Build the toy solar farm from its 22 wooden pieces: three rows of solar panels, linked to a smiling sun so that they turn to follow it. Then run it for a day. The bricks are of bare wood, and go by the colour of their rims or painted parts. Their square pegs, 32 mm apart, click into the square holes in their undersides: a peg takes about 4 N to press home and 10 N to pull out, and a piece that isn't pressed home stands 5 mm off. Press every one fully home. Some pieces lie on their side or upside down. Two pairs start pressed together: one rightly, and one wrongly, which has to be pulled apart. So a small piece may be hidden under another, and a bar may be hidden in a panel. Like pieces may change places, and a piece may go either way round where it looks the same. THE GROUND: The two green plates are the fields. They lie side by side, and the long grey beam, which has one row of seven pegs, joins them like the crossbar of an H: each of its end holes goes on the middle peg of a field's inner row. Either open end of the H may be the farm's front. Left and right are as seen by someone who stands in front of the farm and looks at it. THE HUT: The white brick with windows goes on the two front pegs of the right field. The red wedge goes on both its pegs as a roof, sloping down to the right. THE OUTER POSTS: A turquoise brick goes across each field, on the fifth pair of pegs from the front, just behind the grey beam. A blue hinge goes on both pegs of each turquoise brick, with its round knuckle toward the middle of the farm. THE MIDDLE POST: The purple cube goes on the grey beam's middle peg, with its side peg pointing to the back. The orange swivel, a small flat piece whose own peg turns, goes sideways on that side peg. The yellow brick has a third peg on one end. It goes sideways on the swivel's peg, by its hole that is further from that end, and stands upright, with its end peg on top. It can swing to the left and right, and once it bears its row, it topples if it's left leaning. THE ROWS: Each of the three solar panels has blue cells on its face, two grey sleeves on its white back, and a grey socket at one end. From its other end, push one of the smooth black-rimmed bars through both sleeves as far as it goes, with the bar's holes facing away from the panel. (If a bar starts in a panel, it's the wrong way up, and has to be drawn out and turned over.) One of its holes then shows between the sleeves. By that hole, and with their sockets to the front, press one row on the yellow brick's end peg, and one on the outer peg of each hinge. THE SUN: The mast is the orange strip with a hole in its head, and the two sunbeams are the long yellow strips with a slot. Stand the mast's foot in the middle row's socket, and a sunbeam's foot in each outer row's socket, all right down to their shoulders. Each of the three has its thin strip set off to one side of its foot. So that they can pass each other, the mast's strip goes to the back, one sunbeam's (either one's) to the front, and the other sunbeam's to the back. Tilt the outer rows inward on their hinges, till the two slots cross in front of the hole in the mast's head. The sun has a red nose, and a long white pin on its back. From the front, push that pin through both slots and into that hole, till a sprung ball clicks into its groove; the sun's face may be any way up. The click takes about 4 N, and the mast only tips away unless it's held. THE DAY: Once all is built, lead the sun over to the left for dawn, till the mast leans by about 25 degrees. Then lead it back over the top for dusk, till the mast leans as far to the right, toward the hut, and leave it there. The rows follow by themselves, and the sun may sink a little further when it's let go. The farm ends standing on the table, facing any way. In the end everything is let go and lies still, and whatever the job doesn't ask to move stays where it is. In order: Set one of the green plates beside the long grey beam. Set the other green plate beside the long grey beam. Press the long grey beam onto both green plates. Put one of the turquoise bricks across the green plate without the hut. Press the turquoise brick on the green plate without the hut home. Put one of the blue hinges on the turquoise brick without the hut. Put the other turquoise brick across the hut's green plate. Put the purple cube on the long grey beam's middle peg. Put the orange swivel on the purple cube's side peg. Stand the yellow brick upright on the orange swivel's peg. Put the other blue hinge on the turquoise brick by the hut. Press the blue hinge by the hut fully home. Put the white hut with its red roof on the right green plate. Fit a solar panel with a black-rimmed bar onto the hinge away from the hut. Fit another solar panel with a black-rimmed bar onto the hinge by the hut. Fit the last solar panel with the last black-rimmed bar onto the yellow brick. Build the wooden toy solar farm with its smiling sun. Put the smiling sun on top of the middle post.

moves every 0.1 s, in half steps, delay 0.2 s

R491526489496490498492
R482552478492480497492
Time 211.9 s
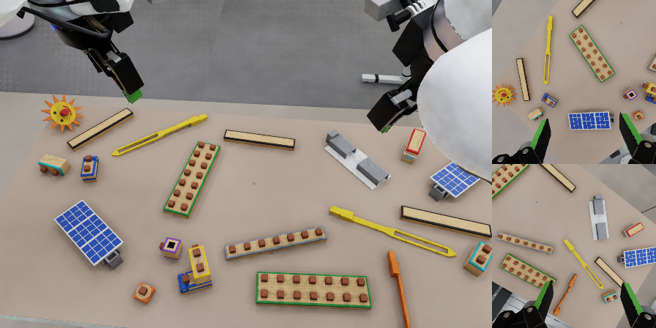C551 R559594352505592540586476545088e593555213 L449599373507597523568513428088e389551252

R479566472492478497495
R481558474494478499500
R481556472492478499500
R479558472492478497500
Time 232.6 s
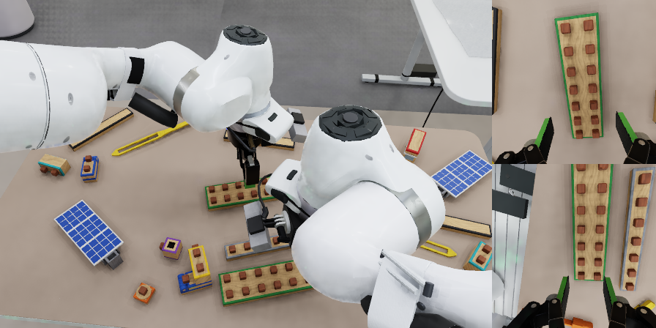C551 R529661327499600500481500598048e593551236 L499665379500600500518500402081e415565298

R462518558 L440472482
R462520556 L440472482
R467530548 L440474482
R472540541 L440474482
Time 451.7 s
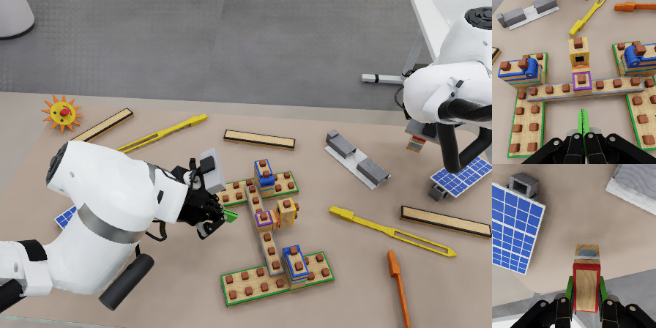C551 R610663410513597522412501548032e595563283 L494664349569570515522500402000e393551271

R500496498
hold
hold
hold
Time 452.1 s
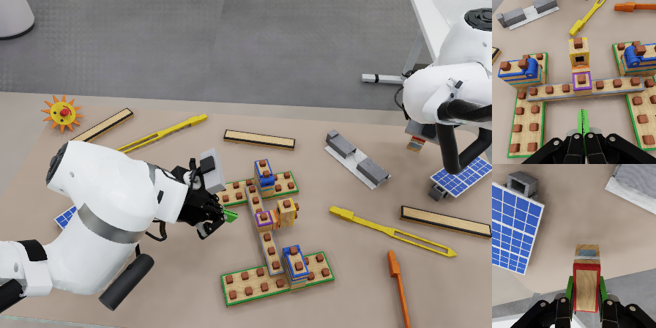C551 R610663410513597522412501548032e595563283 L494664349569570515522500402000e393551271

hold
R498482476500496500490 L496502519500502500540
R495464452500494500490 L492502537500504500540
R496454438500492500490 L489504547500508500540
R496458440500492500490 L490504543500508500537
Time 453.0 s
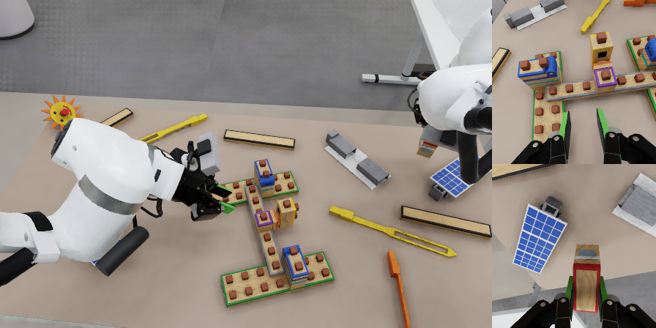C551 R608652396511597523409500542032e595555267 L492665361570570512516501401043e398552275

R494462444500494500490 L490502543500506500500
R494462444500492500490 L490504543500506500500
R494462442500492500490 L492506541500508500500
R492462444500494500490 L490504541498508500500
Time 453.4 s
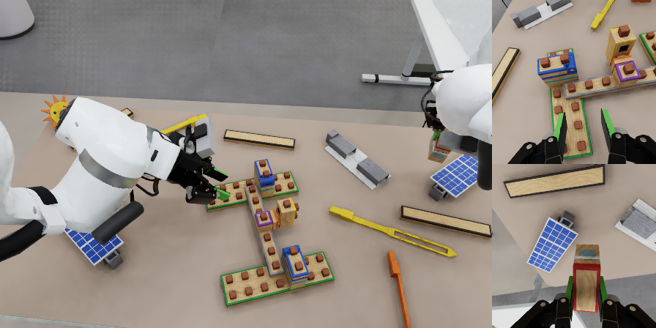C551 R607643385511597524407501537032e595552253 L490665370570570509512500401049e403554279

R480468444500492502490 L488502543498508500500
R470474443498492500490 L490502543500508500500
R468478445498492500490 L490502543500508500500
R464482447500494500490 L490504541498506500500
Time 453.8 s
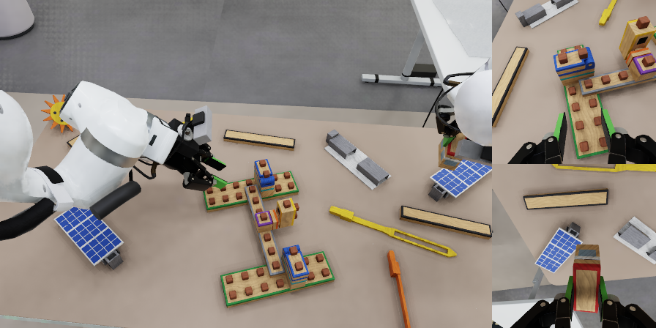C551 R605636374509597524405501532032e596551240 L488666379571571505506500400049e408556284

R458490448500494500490e523506445 L488504541498508500500
R453492451500494500490e529508449 L488504541500508500500
R453494453500492500490 L490502543500508500500
R453496455500492500490 L490502543500506500500
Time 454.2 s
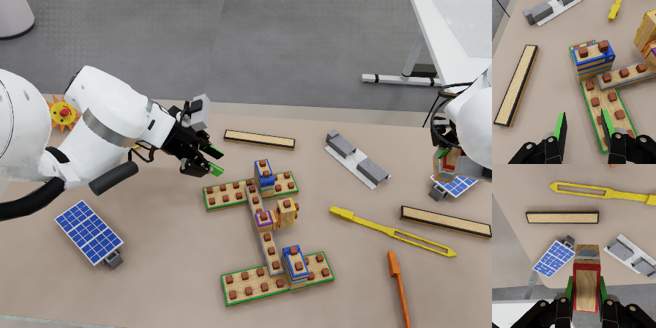C551 R596632363508597525404502527032e597552228 L486667388571571501501500400049e413560289

R451500455498494500490 L490502541498506500500
R447498455498494502490e529512467 L488504541498508500500
R447498455500492502490e535512468 L488502543500508500500
R449500457500494500490 L488502543500508500500
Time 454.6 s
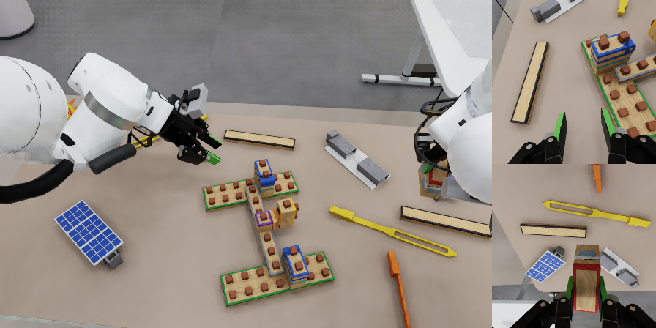C551 R586632354507597525402502522032e600554219 L484668397571571498497500400049e418564296

R449502457500494500490 L488504541498508500500
R448502459500492500490 L488502543498508500500
R447500457500494500490 L488502543498506500500
R449500455498494500490e528512481 L490502541500508500500
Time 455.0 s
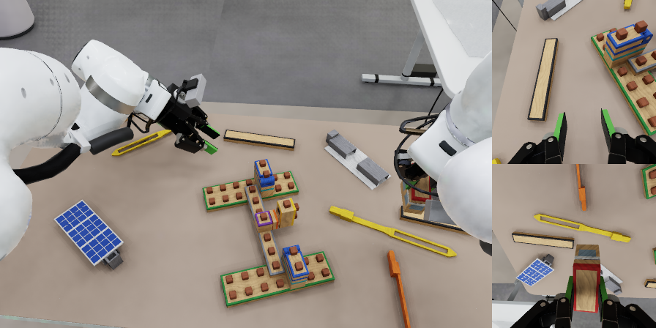C551 R575632346506597525401502516032e605556214 L482669406571571494492500400049e421570303

R445500455498494500490e531510487 L490502541500508500500
R447500457498494502490 L488502541498506500500
R452500459500494500490 L488504543498506500500
R447500457500492500490 L490502543498508502500
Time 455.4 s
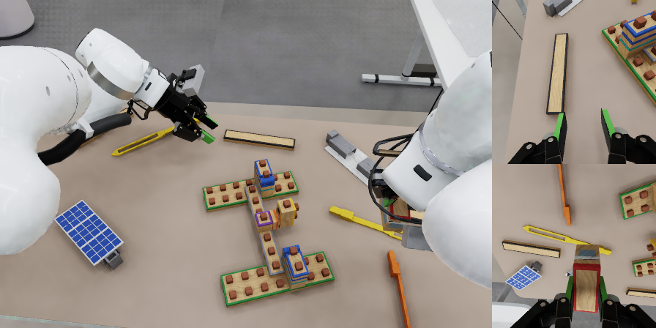C551 R563632337505597525401502511032e609558210 L481669415570570491487501401049e422577310

R447502457500492500490 L490502543498508502500
R447502455498494500490 L496508537498506500500
R449500455498494500490 L503514530
R447500457500494500490 L509518525500504500500
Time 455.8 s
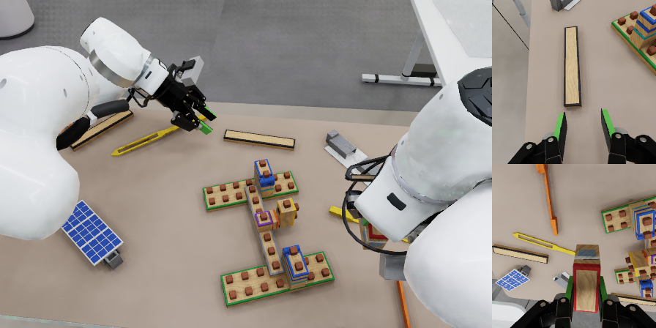C551 R552632328504597526400502506032e611560207 L479670424569571488482500402049e422585318

R450498459500494502490 L506508516
R447502457498492502490 L498498504
R447502457498492500490 L494494499
R446504459500494500490 L496496498
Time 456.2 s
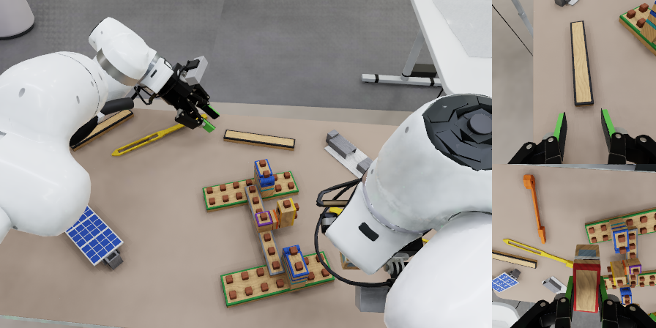C551 R541632320502597526400502500032e612560206 L481674428569571486480500402049e422592323

R442504464500494500490 L496498498
R442506468498494500490 L496498498
R441514476498494500490 L496498498
R438518480498492500490
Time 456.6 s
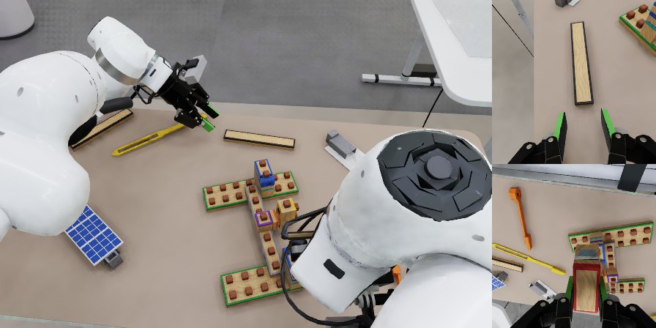C551 R530633311501596526400503495032e612560207 L480673428569571486480500402049e422591323

R438522482500492500490
R439526494500494500490
R440532504498494500490
R443536510498494500490
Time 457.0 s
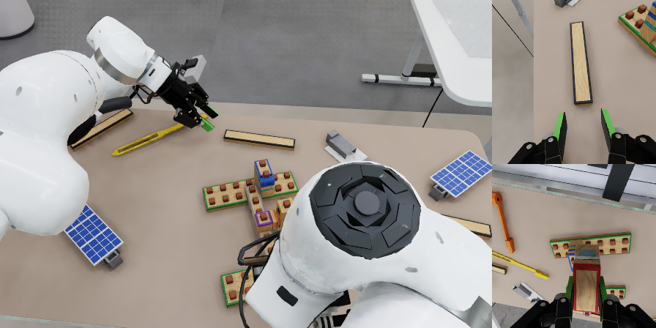C551 R517637307500597526401503490032e608557213 L480673428569571486480500402049e422591323

R452536521500494500490
R459540528502492500490
R459542530500494500490
R457544533500494500490
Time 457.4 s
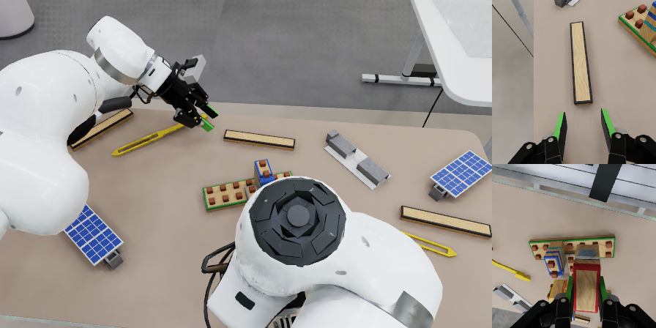C551 R506645310499597526401503485032e600553222 L480673428569571486480500402049e422591323

R461540532500494500490
R467540530500494500490
R478526520
R485520514500498500490
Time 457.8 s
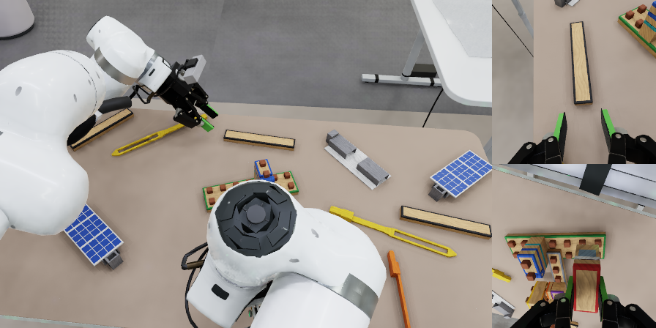C551 R498654316498597525402503480032e591551232 L480673428569571486480500402049e422591323

R489522507
R489528509500498500490
R491522509
R493514509
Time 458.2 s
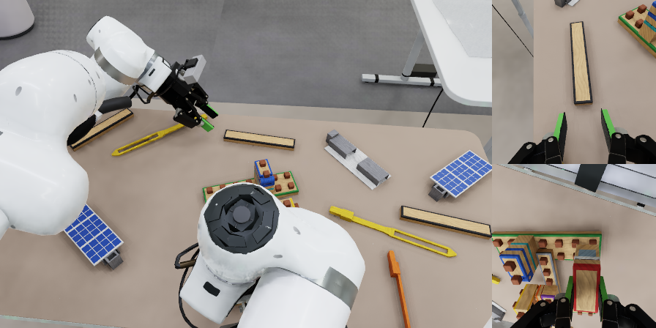C551 R495659319497597525402503478032e587551237 L480673428569571486480500402049e422591323

R492512505500498500490
R493514507
R495512507
R495512507
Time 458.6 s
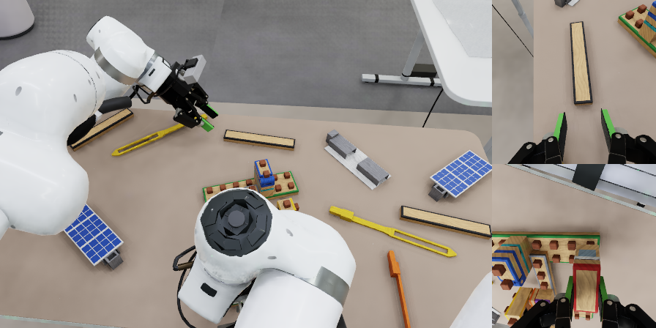C551 R494663320497597525403503477032e585551241 L480673428569571486480500402049e422591323

R494510505
R496504502
hold
hold
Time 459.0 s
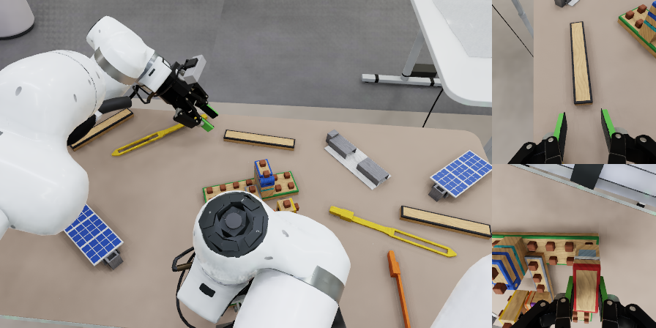C551 R493665321497597525403503477032e583551243 L480673428569571486480500402049e422591323

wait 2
R500506500
R498512500
R498516500502498500490
R496514502
R500510502
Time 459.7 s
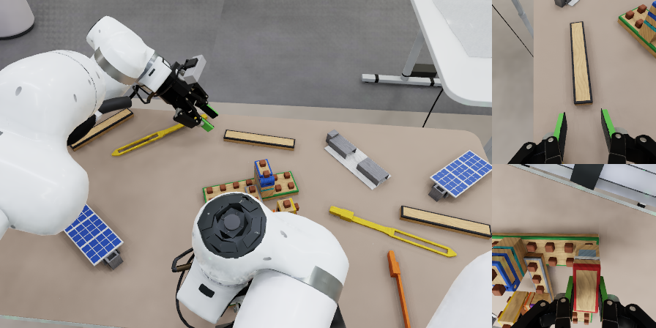C551 R493666321497597525403503477032e583551243 L480673428569571486480500402049e422591323

R498508500
R498508500
R498508500
R500510500
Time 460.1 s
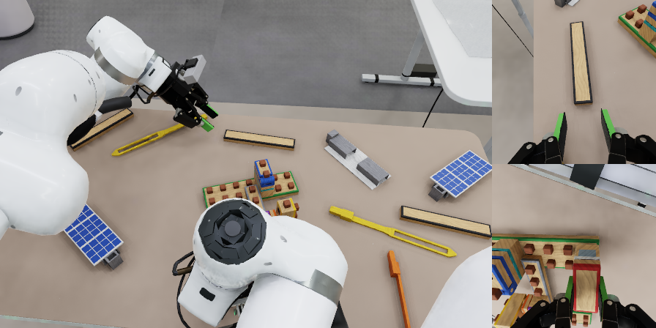C551 R493668321497597526403503476032e582552244 L480673428569571486480500402049e422591323

R500510500
R500510498
R500504500
hold
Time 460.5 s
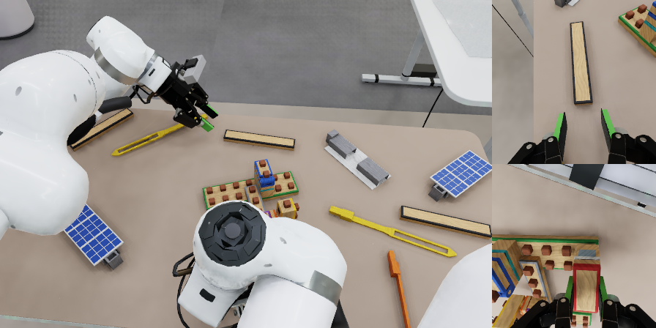C551 R493669321497597526403503476032e582552245 L480673428569571486480500402049e422591323

hold
R498506500
R500510500
R500512500
R500514500
R502516498
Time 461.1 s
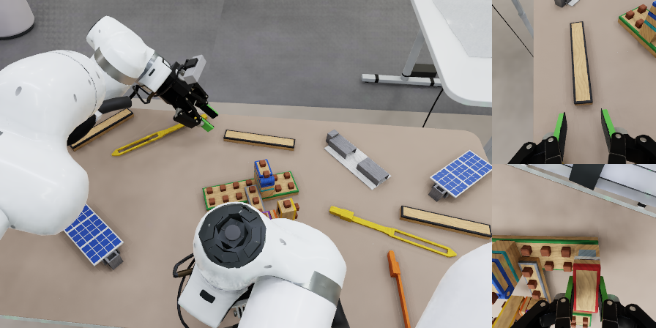C551 R493669321497596526403503476032e582552245 L480673428569571486480500402049e422591323

R502518498
R502514498
R502510498
R500506498
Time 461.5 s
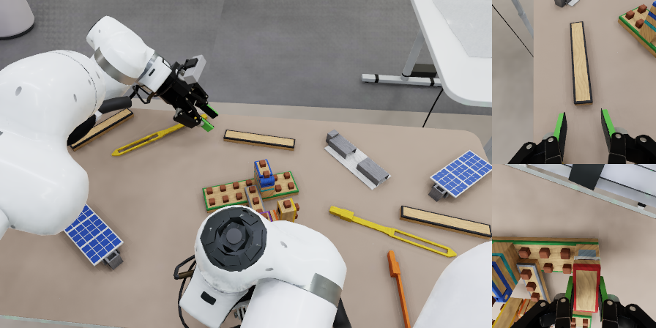C551 R493671321497596526403503476032e581552245 L480673428569571486480500402049e422591323

R500504500
R500504500498500500517
R500502500498500500517
R500502500498500500517
R498502500500500500510
